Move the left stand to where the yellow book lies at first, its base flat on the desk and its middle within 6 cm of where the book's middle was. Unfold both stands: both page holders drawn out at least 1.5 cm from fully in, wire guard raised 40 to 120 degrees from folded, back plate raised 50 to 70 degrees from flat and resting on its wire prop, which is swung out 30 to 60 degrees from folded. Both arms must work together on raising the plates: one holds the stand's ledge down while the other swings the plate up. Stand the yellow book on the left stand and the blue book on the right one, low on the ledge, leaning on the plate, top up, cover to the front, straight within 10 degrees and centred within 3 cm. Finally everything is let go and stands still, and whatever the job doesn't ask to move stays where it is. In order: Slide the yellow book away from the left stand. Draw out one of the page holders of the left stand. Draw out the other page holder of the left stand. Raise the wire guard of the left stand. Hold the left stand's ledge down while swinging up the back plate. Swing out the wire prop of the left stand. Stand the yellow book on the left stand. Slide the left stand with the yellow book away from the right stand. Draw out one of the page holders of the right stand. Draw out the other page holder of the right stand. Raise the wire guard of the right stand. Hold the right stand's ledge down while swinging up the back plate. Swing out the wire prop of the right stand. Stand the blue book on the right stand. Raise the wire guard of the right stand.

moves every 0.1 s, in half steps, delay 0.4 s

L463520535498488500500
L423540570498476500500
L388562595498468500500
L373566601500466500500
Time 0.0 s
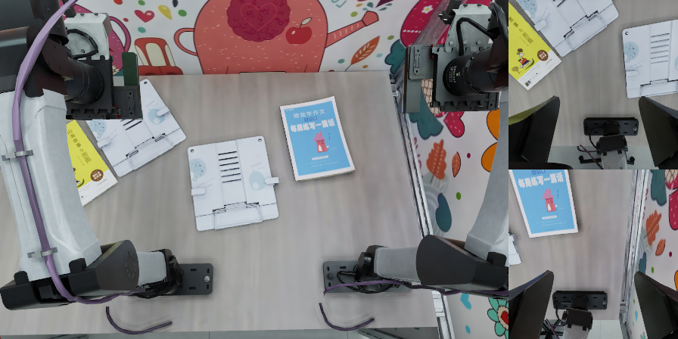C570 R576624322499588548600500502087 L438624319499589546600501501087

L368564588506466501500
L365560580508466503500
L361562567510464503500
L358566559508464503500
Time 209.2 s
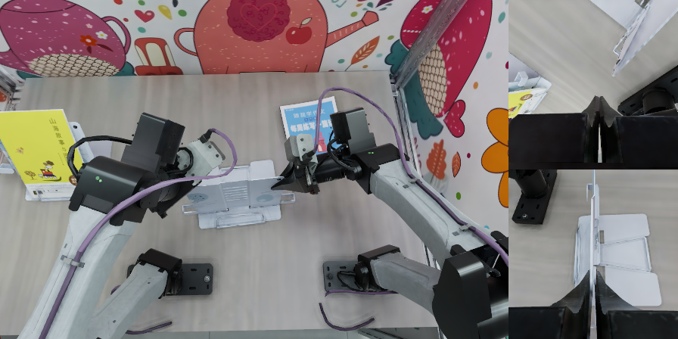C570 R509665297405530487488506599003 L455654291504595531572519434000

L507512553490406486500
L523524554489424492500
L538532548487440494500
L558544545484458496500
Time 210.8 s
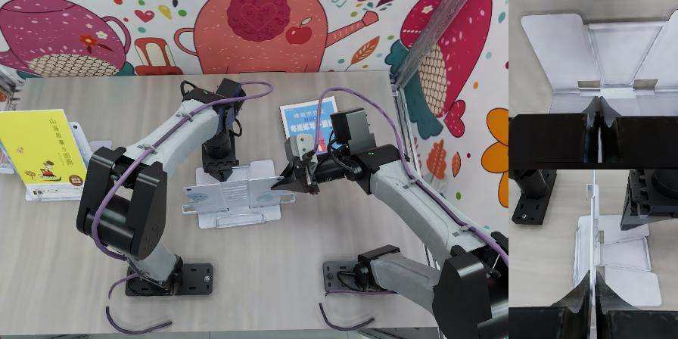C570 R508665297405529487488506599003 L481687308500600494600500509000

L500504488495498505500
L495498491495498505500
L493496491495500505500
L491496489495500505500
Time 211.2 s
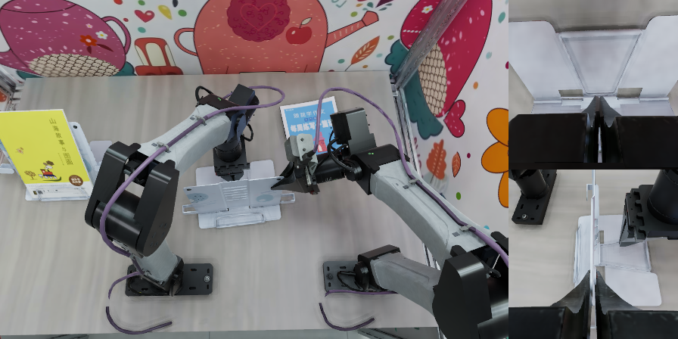C570 R508665297405529487488506599003 L487691308502600496599498510000

L491496489493502505500
L491496489493502505500
L491496489493502505500
L491494491495502505500
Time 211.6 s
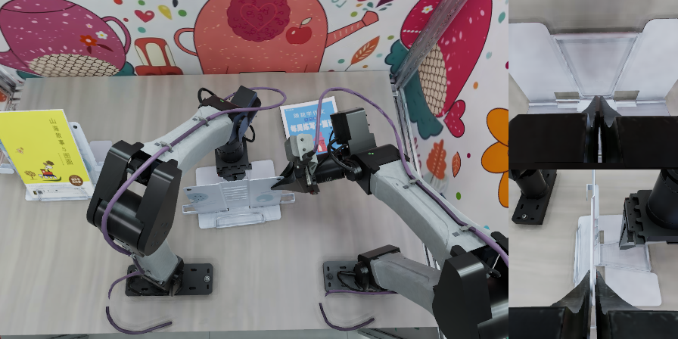C570 R508665297405529487488506599003 L488692309502600497599498512000

L495494493
L496494497
L498494502
L499496506
L501496506
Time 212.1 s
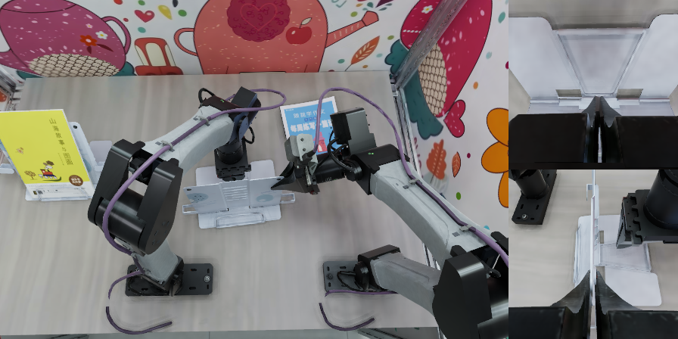C570 R508665297405529487488506599003 L487692307501600493599500512000

L501498506
L499498504
hold
hold
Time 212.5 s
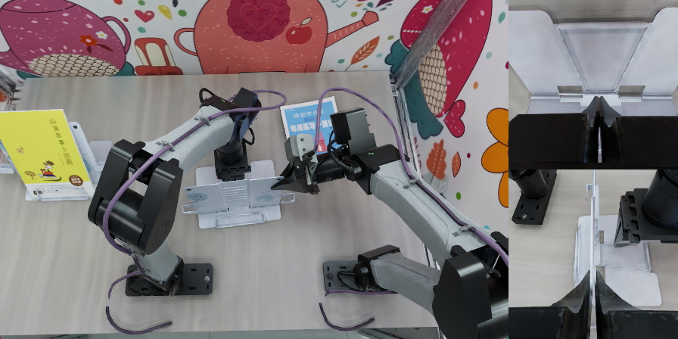C570 R508665297405529487488506599003 L487691306500600493599501511000

L501504496502500500540
L502508488504500501540
L503512482504500501540
L503516476506500501534
L502522486508498499528
L502526498510496497513
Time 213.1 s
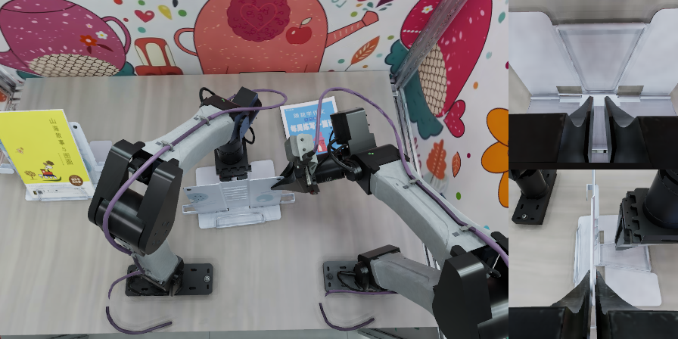C570 R508665297405529487488506599003 L487691306500600493599500511039

L503518508511496495500
L503518510510496497500
L503520508508496497500
L499520504508496499500
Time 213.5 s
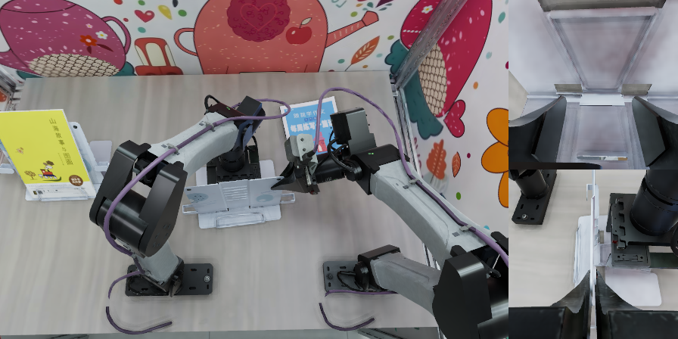C570 R508665297405529487488506599003 L487695302498600491600502509073

L500524502506496499500
L500526502506496499500
L499522504504496499500
L500526502
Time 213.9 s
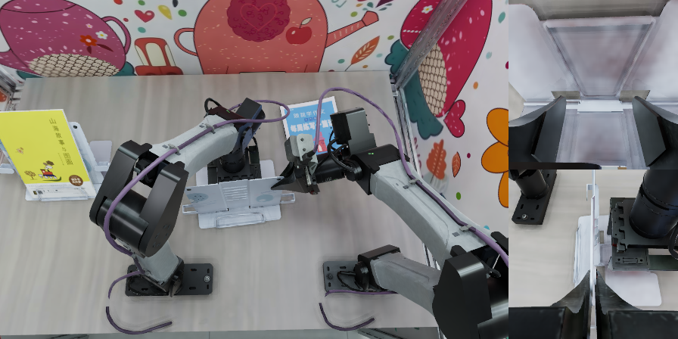C570 R508665297405529487488506599003 L488696303500600493600501509073

L500528502
L498528500
L496524497
L496520497
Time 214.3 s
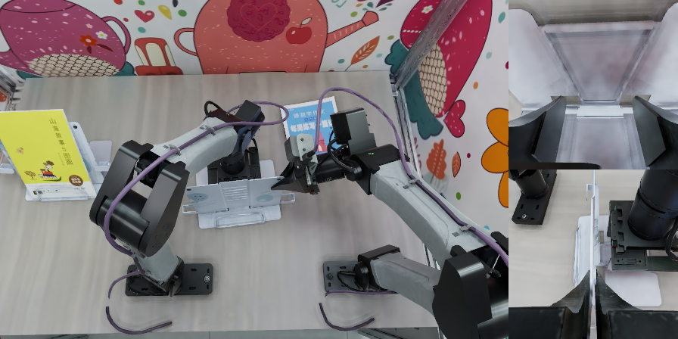C570 R508665297405529487488506599003 L488697303500600494600500509073

L496518497
L496516497
L496516497
L498514500
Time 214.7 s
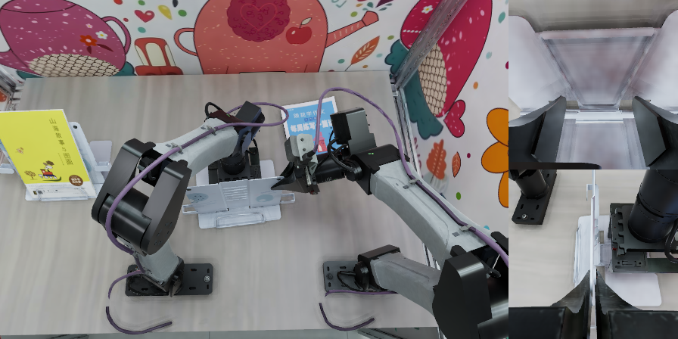C570 R508665297405529487488506599003 L488699303500600494600500509073

L500508502
L499506504
L499506504
L500506502
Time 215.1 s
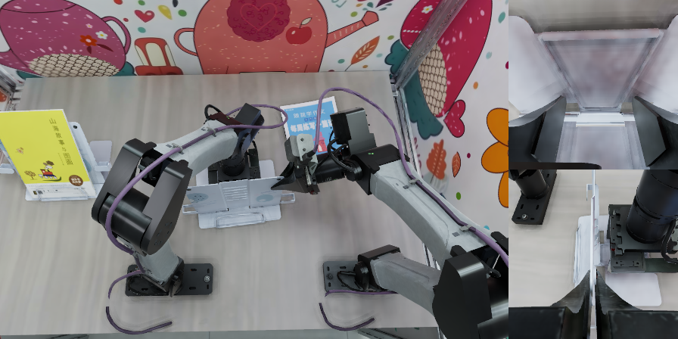C570 R508665297405529487488506599003 L488700303500600494599500510073

L500504502
L500504500
L500504500
L500504500
L500504502
L500504502
L500504502
L500504502502498500491
L500504502502498500491
L498504502502500502482
L496504499502502502482
L496504499502502502482
L494504499500502502482
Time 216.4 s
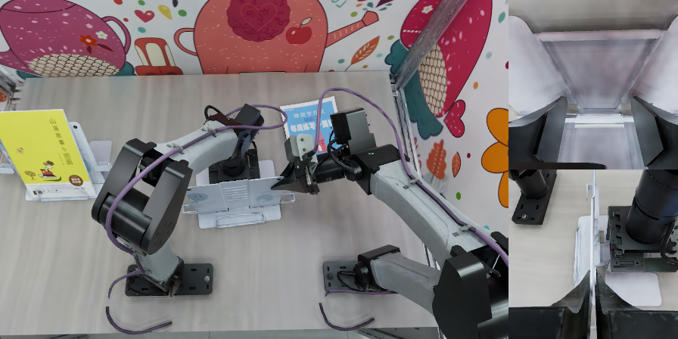C570 R508665297405529487488506599003 L488700303501600494599500511065

L494504499500502502491
L496504499500502502491
L496504499500502502491
L496504499
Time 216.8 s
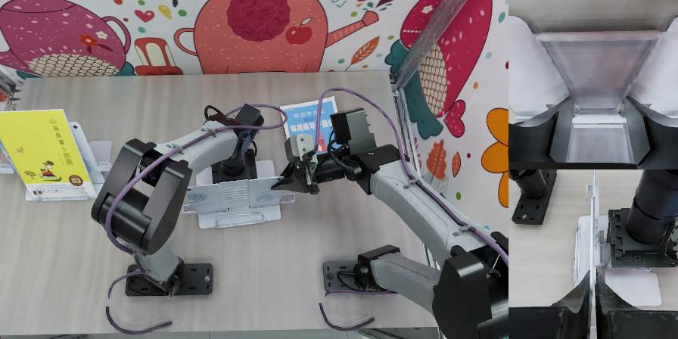C570 R508665297405529487488506599003 L488700303501600495599500512055

L496504499
L496504499
L496504499
L496504499
L496504499
L496504499
L496504499
L496504499
L496504499
L496504499
L496504499
L496498499498502502490
L496490499494502501490
L496486501490502501490
L498484502486504500490
L498480502484504500490
L497476504484504498490
L497476504488502498490
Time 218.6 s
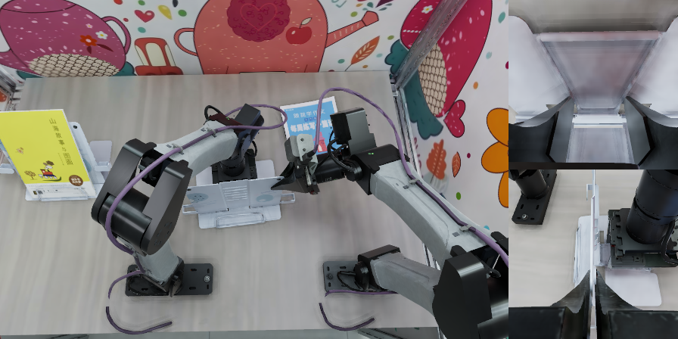C570 R508665297405529487488506599003 L488700303501600494599500512055

L497476504492502499490
L497476504
L497476504
L497476504
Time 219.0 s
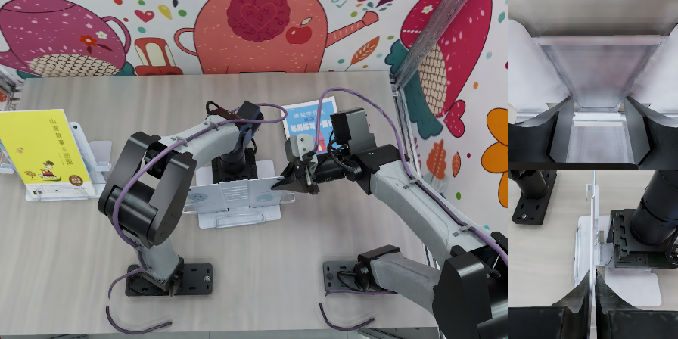C570 R508665297405529487488506599003 L488700303501599487599501512055

L497476504
L497478504
L497484504
L498490502
L498494502
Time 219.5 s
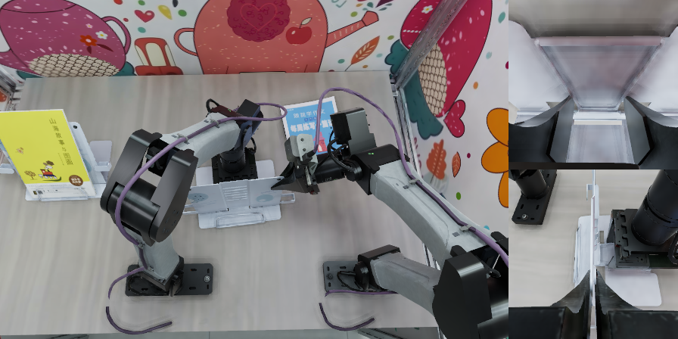C570 R508665297405529487488506599003 L488700303501599486599501512055

L498496502
L500496502
L498496502
L498496502
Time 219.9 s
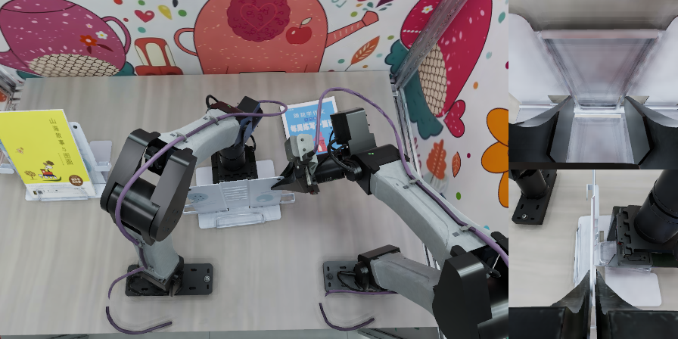C570 R508665297405529487488506599003 L488698303501599484599501512055

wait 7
L500498502502502500516
L500500502502502500516
L500500500500500500512
L509502495
L511504493
L511504493
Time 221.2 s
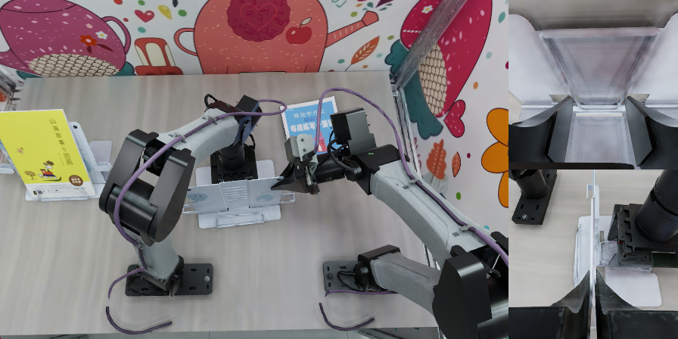C570 R508665297405529487488506599003 L487697304501599486600501510069

L509504493
L509504495
L507504495
L507504495
L505504497
L505504497
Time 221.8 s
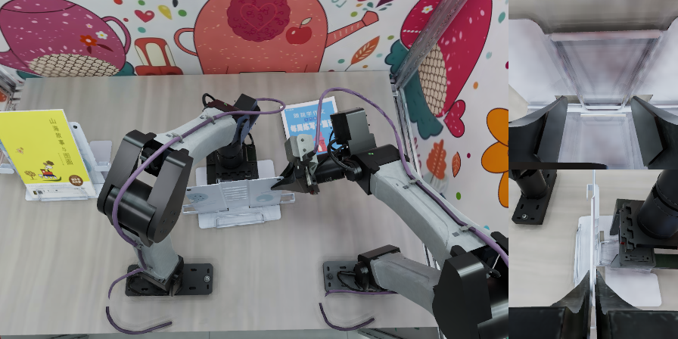C570 R508665297405529487488506599003 L487697304500599486600501510070

L503504496
L503502496
L503504496
L502504498
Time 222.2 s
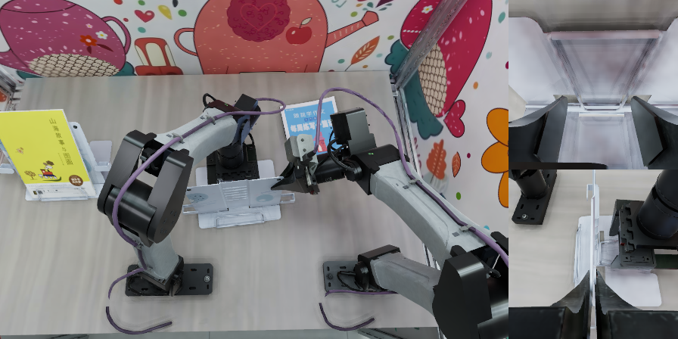C570 R508665297405529487488506599003 L487697304500599486599501511070

hold
hold
hold
hold
hold
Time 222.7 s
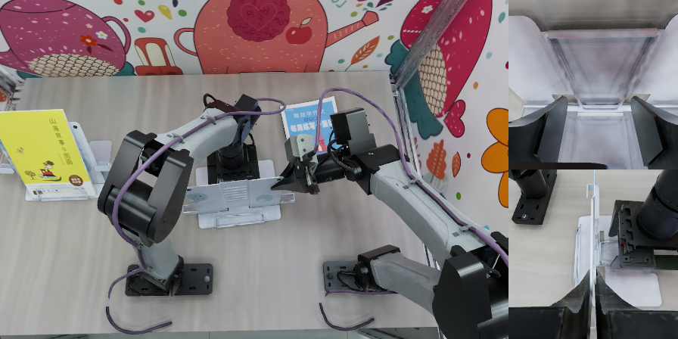C570 R508665297405529487488506599003 L487697304501599486599501511070

L501504496
L501508492504500501500
L502512488
L498512486
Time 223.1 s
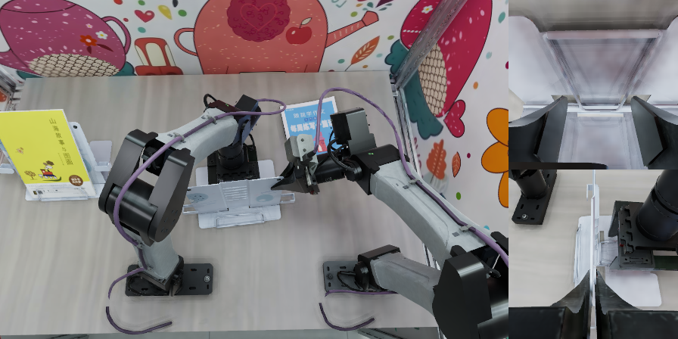C570 R508665297405529487488506599003 L487697304501599485599501511070

L495508489
L497504495
hold
L496500497
L495500495
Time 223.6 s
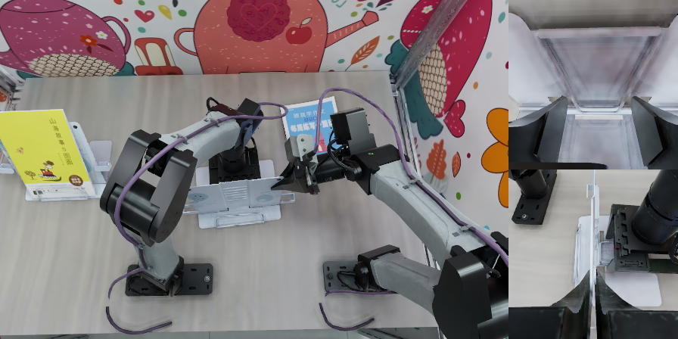C570 R508665297405529487488506599003 L488699302500599485599501510070

L495500495
L496498497
L497494504
L499492504
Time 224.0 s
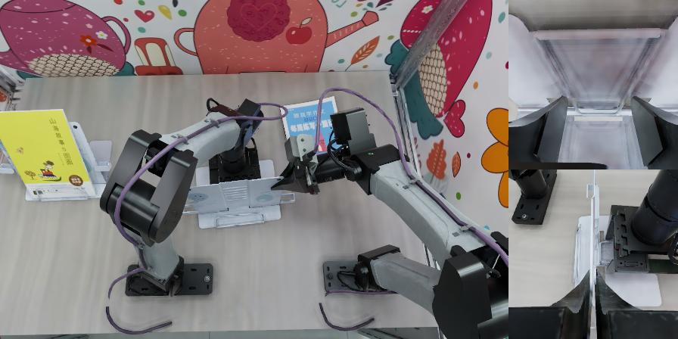C570 R508665297405529487488506599003 L488699302501599485599501511070

L499494504
hold
hold
hold
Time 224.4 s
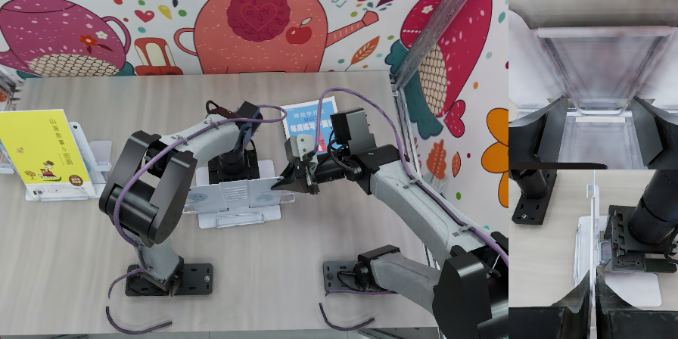C570 R508665297405529487488506599003 L488699302501599486599501511070

L498502500500500500495
L498502500500500500495
L498502500500500500492
L500500500500500500492
L500500500500500500492
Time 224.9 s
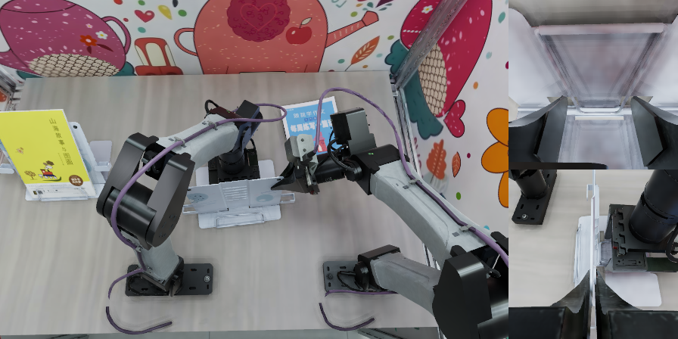C570 R508665297405529487488506599003 L488699302501599487599500511068

L500500500500500500492
L498500500500500502492
L496500499500500502492
L496500499500500502495
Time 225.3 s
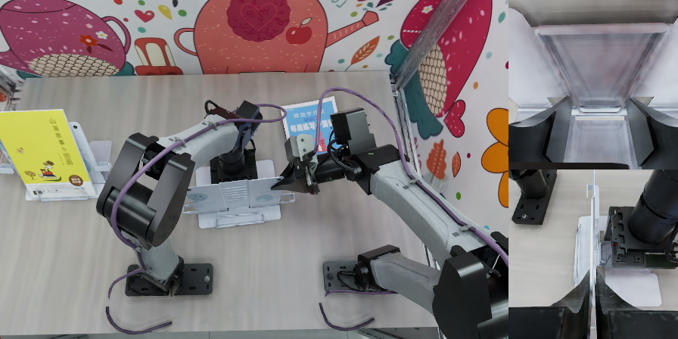C570 R508665297405529487488506599003 L488699302501599487599500511057

L496500499500500502495
L496500499500500502506
hold
hold
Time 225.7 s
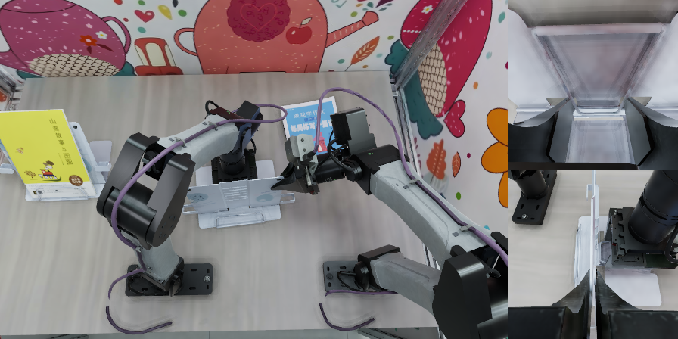C570 R508665297405529487488506599003 L488699302502599487599500511056

hold
hold
L498492502494500501500
L498484502488500500500
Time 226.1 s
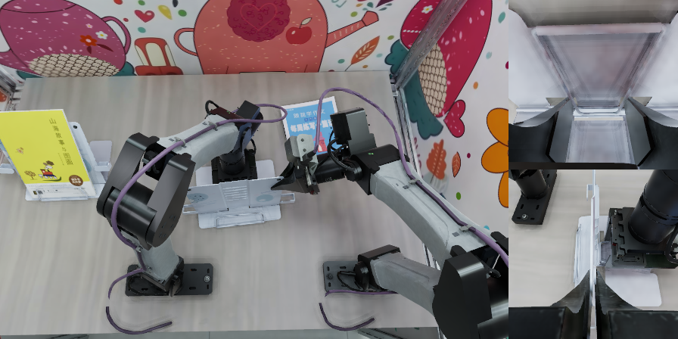C570 R508665297405529487488506599003 L488699302502599487599500511056

L497476504482500499500
L499472506476500499500
L499476506472500498500
L499478506472502496500
L499478508472502496500
L499478510472502496500
L498478512473502494500
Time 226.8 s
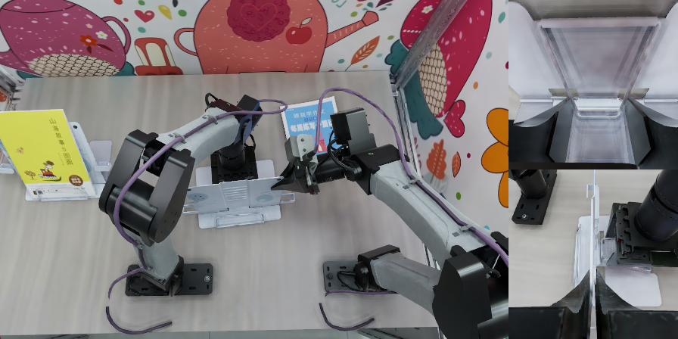C570 R508665297405529487488506599003 L488695303501598480599501511056

L498480512473502494500
L498482514473502494500
L498482516473502494500
L498490512478500495500
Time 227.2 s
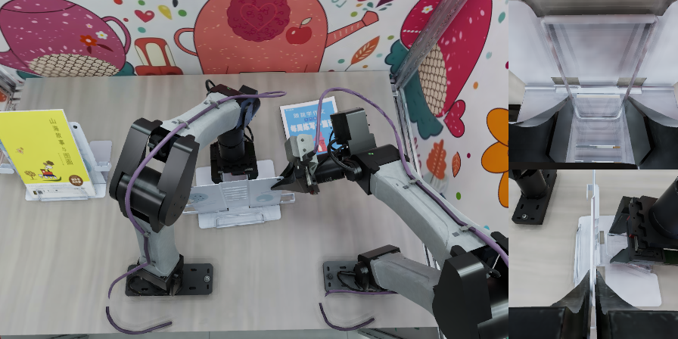C570 R508665297405529487488506599003 L488691304502595469599502511056

L499496506487500494500
L500500502491500495500
L500502502493500495500
L499502504492500497500
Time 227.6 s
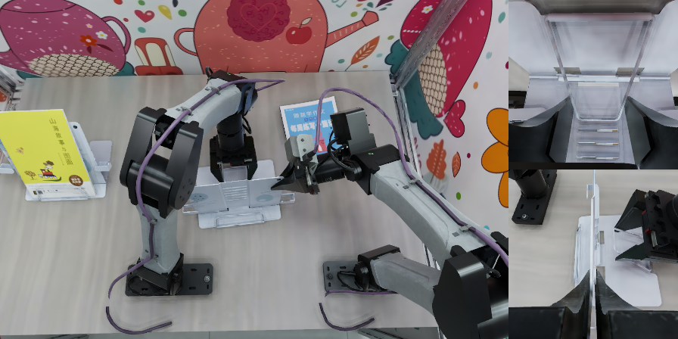C570 R508665297405529487488506599003 L488689306503592460599502511056

L499502504492502497500
L497502504492502497500
L498504502
L498504502
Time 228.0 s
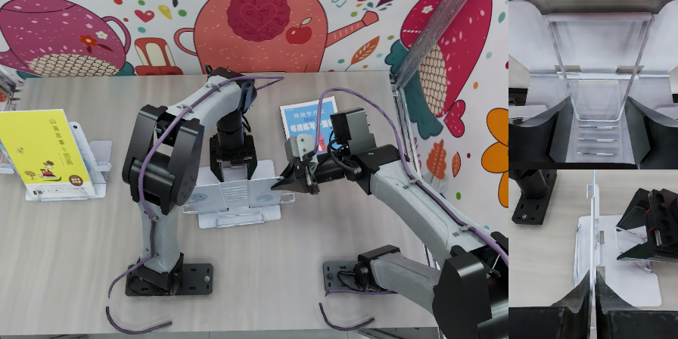C570 R508665297405529487488506599003 L488688306503591458599502511056

L498504502
L500504502
L500504502
hold
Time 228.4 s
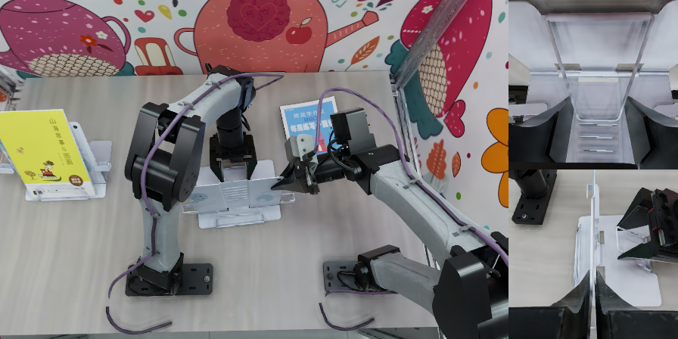C570 R508665297405529487488506599003 L488688306504589455599501511056

hold
hold
L500504502502500500527
L500504502502500500527
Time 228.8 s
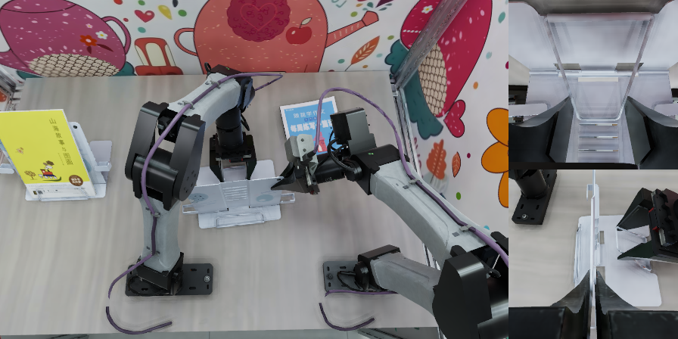C570 R508665297405529487488506599003 L488688306505589454599501511055

L502502500502498500518
L505498497
L505498495
L505498495
L503498494
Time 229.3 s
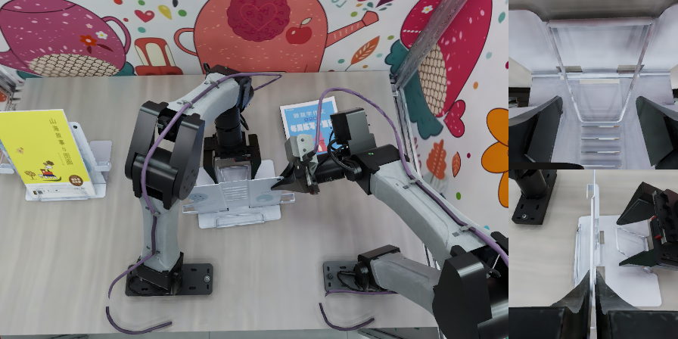C570 R508665297405529487488506599003 L487689307505589455600500510082

L503496494
L501496494
L501498494
L501498496
L500496498
L502496500
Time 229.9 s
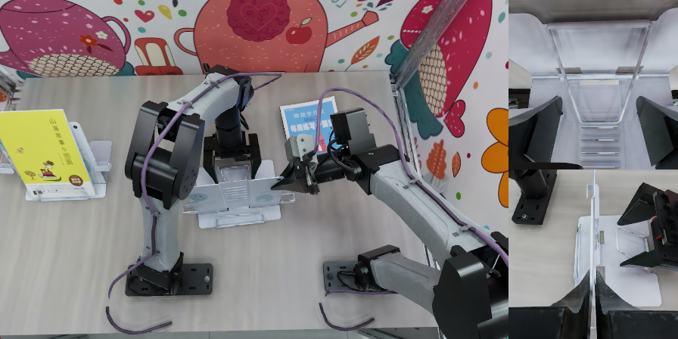C570 R508665297405529487488506599003 L487689307505589455599500510082

L502496500
L502496500
L500496500
L500496500
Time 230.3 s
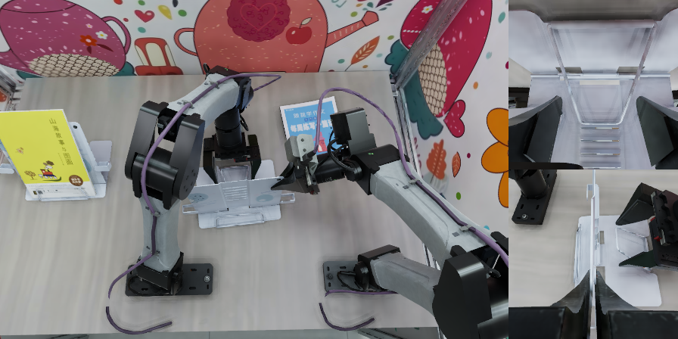C570 R508665297405529487488506599003 L487689307505589455599501511082

hold
hold
hold
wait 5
L499488524506502501500
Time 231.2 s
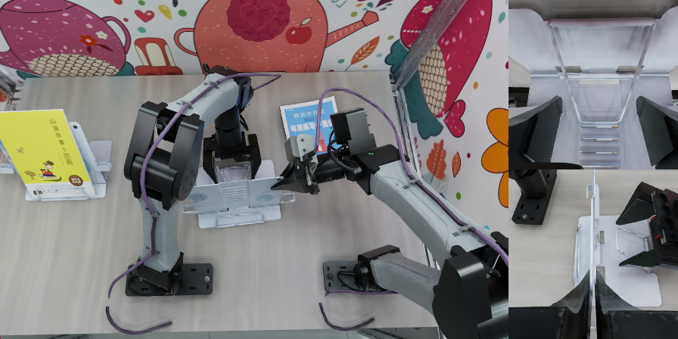C570 R508665297405529487488506599003 L487689307505589455599500512082

L496474546514502502500
L492464572522500503500
L485458581523500505500
L472466581525500508500
L462476582529498510500
L462488569523500509500
L465490574531500508500
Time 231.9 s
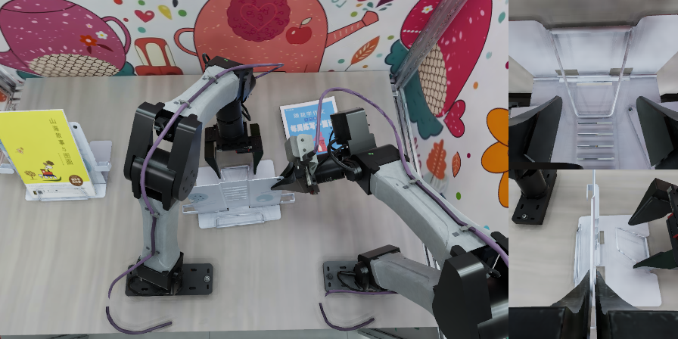C570 R508665297405529487488506599003 L489684316506594467599498510082

L471490579538500505500
L477492574536500503500
L481486576540500500500
L484486572538498499500
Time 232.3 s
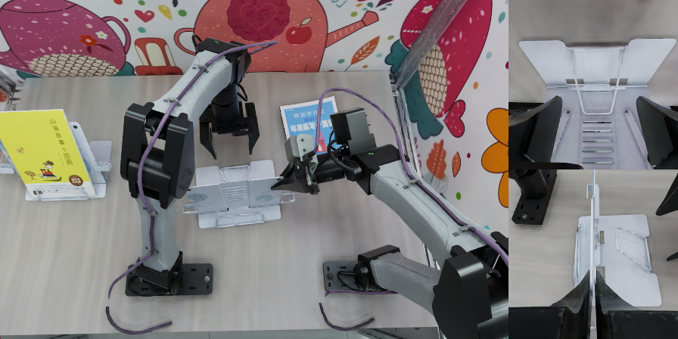C570 R508665297405529487488506599003 L485681325502598479599500512082

L484488568537496497500
L484494558531496498500
L487498551529496498500
L489498549527496498500
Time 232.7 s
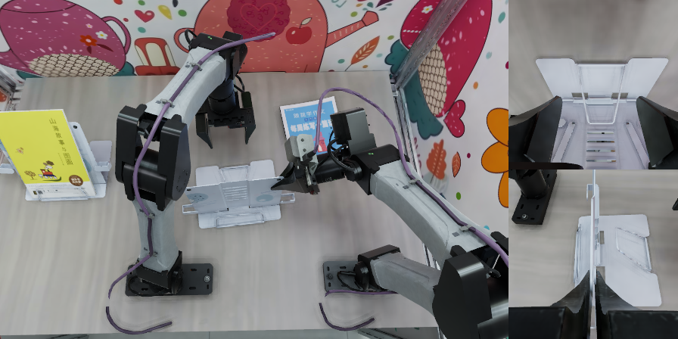C570 R508665297405529487488506599003 L483679333502600493599499513082

L489496549529496498500
L490492553529494498500
L488492553529494498500
L491492549527494498500
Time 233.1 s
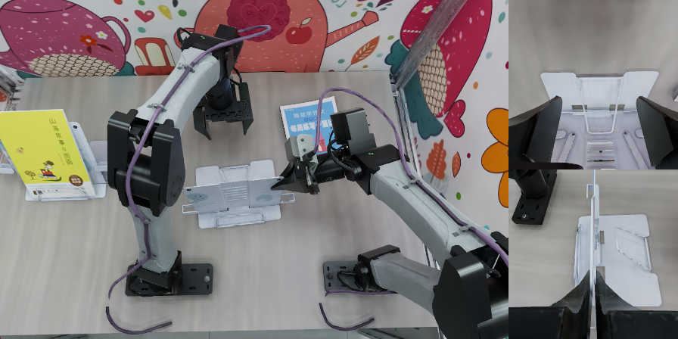C570 R508665297405529487488506599003 L482679336503600503599497514082

L490496541520494499500
L491496537516496500500
L491496535514496500500
L492496531512496500500
